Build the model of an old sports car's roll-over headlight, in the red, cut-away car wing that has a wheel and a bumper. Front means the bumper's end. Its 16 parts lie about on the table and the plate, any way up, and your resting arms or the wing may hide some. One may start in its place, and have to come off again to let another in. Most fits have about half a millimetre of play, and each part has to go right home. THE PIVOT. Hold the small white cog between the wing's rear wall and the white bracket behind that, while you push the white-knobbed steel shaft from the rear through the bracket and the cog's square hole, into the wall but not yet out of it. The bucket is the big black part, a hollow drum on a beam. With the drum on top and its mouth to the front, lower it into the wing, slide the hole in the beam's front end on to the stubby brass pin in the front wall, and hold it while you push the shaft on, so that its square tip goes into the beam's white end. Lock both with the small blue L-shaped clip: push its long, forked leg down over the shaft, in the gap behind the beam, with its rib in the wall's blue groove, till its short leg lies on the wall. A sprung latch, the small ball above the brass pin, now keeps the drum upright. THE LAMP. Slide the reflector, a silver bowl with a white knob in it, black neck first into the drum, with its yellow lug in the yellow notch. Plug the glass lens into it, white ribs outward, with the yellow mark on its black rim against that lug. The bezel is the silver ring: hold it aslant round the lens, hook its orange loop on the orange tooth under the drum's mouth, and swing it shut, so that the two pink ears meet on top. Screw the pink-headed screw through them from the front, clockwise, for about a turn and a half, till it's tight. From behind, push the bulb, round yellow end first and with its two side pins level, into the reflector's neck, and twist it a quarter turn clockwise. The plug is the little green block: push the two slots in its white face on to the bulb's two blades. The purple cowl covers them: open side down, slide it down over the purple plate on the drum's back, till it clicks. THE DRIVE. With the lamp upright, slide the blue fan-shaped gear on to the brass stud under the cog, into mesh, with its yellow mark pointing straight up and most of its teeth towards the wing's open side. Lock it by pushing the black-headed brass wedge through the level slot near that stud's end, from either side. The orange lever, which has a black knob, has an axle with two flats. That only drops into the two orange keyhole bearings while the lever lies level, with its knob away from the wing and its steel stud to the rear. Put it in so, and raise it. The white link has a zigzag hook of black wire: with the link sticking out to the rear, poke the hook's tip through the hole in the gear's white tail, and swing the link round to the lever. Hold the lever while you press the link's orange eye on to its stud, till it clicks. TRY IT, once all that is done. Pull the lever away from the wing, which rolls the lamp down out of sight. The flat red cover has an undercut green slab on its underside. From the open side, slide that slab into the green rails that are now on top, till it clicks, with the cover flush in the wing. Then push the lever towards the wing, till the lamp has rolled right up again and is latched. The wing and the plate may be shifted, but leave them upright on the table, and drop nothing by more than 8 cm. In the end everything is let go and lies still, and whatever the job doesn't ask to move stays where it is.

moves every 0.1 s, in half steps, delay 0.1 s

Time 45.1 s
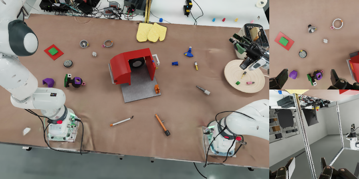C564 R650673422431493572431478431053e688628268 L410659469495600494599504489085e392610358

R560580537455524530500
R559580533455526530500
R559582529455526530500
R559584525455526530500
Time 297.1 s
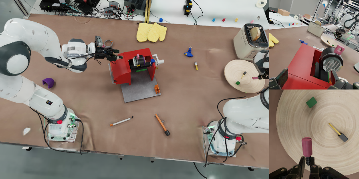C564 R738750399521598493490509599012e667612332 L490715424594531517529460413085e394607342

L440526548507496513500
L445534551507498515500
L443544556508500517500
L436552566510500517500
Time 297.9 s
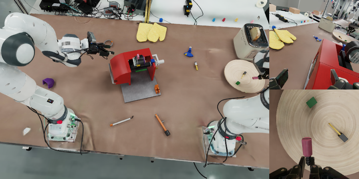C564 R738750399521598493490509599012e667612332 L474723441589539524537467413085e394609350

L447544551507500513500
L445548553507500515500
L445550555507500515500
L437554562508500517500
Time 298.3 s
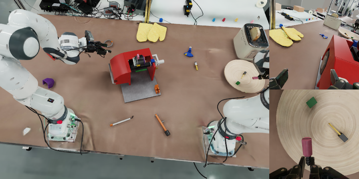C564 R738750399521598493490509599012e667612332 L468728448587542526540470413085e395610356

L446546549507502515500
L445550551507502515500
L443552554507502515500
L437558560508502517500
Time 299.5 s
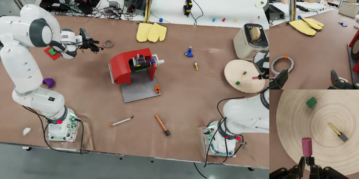C564 R738750399521598493490509599012e667612332 L449747470579552532547482414085e398619377

L448550545506502518500
L448554545506502520500
L450556543506502520500
L450554541506502522500
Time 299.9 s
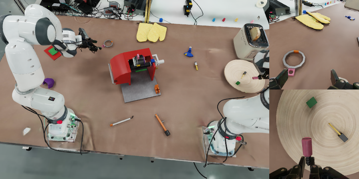C564 R738750399521598493490509599012e667612332 L443754477575556534549486414085e399624383

L453548536506502520500
L457542532506502518500
L462536524506502518500
L467532517506502518500
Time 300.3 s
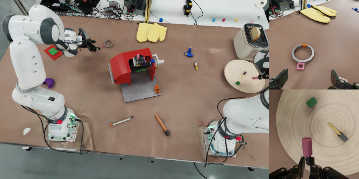C564 R738750399521598493490509599012e667612332 L438760482571560536551491414085e400627387

L471528513506502518500
L475524510505502516500
L479522510505502516500
L481522510505502516500
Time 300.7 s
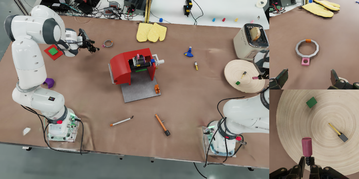C564 R738750399521598493490509599012e667612332 L436764484568563537551495414085e400630389

L483522510503502516500
L485516507503500512500
L486512505503500510500
L486506503503500508500
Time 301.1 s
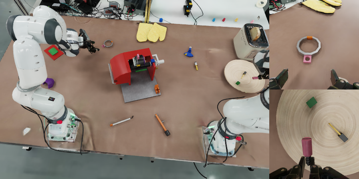C564 R738750399521598493490509599012e667612332 L435766485566565537551497414085e401630390

L486504503503500508500
L486502503505500508500
L486502503505500508500
L486502503503500506500
L486502501503500506500
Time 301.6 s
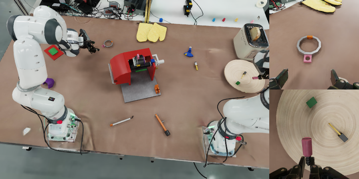C564 R738750399521598493490509599012e667612332 L435766485566566537551497414085e401631390

L486502501503500506500
L486502501503500506500
L486502501503500506500
L486502501503500506500
L488502501503500506500
L492500501
L496500500
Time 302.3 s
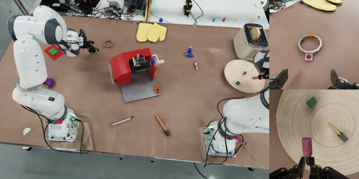C564 R738750399521598493490509599012e667612332 L434767485565567537551499414085e401631390

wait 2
L511500509
L524500518
L547504532502502500500
L566510544
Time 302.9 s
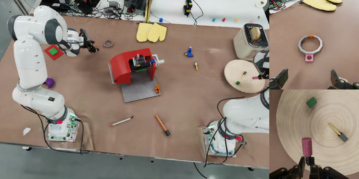C564 R738750399521598493490509599012e667612332 L435766486564567537550500413085e402631391

L556512537
L554516539498498498500
L548516538
L546512538496498496500
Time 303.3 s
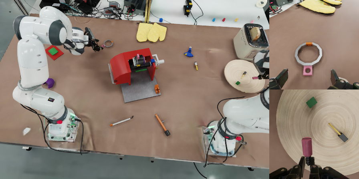C564 R738750399521598493490509599012e667612332 L444767491565567537548502412085e405634393

L542510536
L533508529
L526506524
L522506520
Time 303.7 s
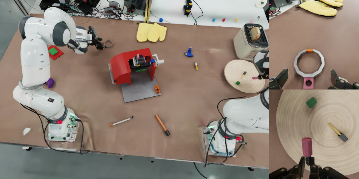C564 R738750399521598493490509599012e667612332 L449769495566566536547501412085e407638395

L522504516
L519504514
L519504514
L519504514
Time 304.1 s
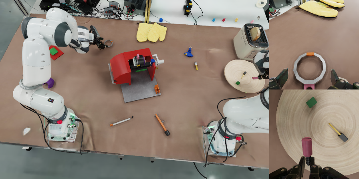C564 R738750399521598493490509599012e667612332 L452769497566566536547501412085e409639396

L517504512496498498500
L513504511
L507504507
L505504506
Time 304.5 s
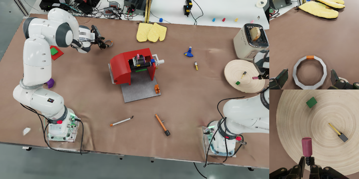C564 R738750399521598493490509599012e667612332 L454769499566566536547501412085e410640397

L502502502
L502502502
hold
hold
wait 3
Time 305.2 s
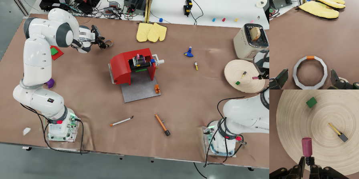C564 R738750399521598493490509599012e667612332 L454769499566566536548501412085e410641397

hold
hold
hold
hold
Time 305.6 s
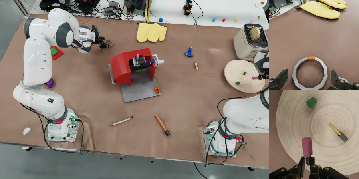C564 R738750399521598493490509599012e667612332 L455770499566566536548499412085e410641397

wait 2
L502502502
L504504504
L509510505
L513514509
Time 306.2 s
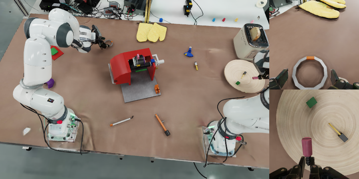C564 R738750399521598493490509599012e667612332 L455770499566566536548499412085e410642397

L515516511
L515516511
L515516511
L511512509
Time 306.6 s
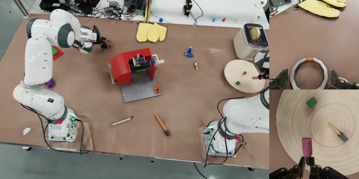C564 R738750399521598493490509599012e667612332 L457772500566566535547499412085e411643399

L511510509
L513510509
L511506507
L509504505
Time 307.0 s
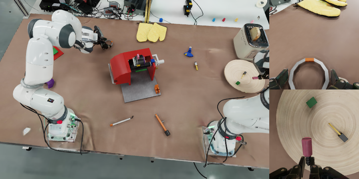C564 R738750399521598493490509599012e667612332 L459774501566566535547499412085e411645400

L505502506
L502500504
hold
hold
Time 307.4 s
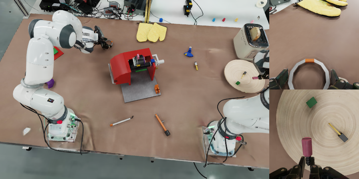C564 R738750399521598493490509599012e667612332 L459774501566566535547499412085e411646400

hold
L502498502502498500460
L502498502502498500460
L502484502502498500460
L502470500502498500460
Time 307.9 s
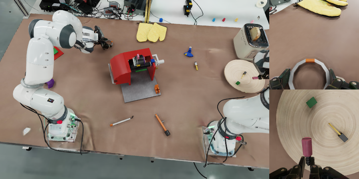C564 R738750399521598493490509599012e667612332 L459774501566566535547499412078e411646400

L496444498502498500460
L491422495500498500460
L487408489
L484406479
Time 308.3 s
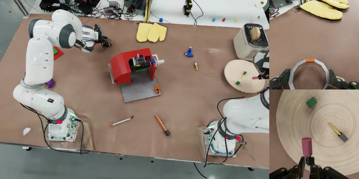C564 R738750399521598493490509599012e667612332 L459770503566566536549500413078e411644399

L483430471
L487454467
L489476465
L491488469
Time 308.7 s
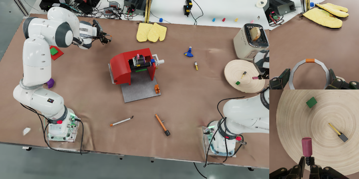C564 R738750399521598493490509599012e667612332 L458761504566565537549500413078e410639395

L493490470
L494488474
L494486476
L492484479
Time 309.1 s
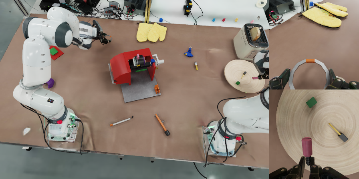C564 R738750399521598493490509599012e667612332 L458761503566566537549500413078e410639395

L492484479
L492484479
L494484478
L494484476
L494484478
L496486482
L497490486
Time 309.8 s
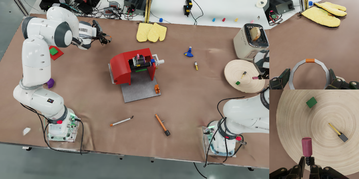C564 R738750399521598493490509599012e667612332 L458760502565566536549500413078e410638394

L497494488
L497496490
L499496490
L499494492
L499494492
L499494492
L499494492
L499494492
L499494492
L499494494
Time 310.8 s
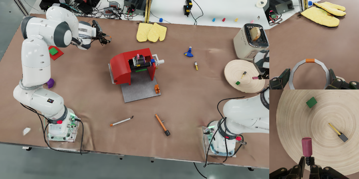C564 R738750399521598493490509599012e667612332 L457760501565567536549500413078e410637394

L500496496
hold
hold
hold
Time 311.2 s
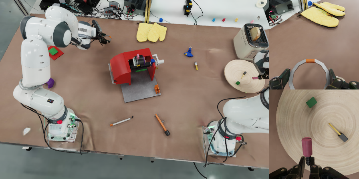C564 R738750399521598493490509599012e667612332 L457759500565567536549500413078e410636393

hold
R480490500 L502492500496498496490
R460480500500502500490 L504484498489494493490
R434468498502504502490 L504472496483488492490
R413454492 L505464493479486490490
R408446486500504504490 L505462491479486490490
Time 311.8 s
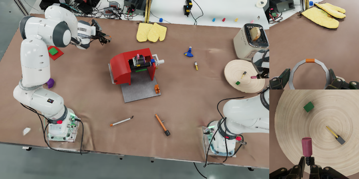C564 R732749401520598494492508599012e665611329 L457757500566567534552492415078e409635392

R404440481500506504490 L507460485477486490490
R404438481503506506490 L506462483475484488490
R402440479503506506490 L506462479473482488490
R424454481503504506490 L504472484481488492490
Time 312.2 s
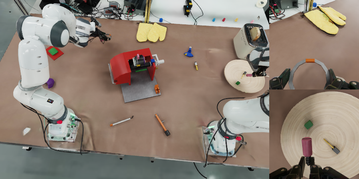C564 R721743401519598494494508600012e661608322 L458752499566568531558480421078e409632390

R420456481501506508490 L506470481481488492490
R414456484501506512490 L508468479479486490490
R402452487501506514490 L510464477475484490490
R417458490501506512490 L508468481481488492490
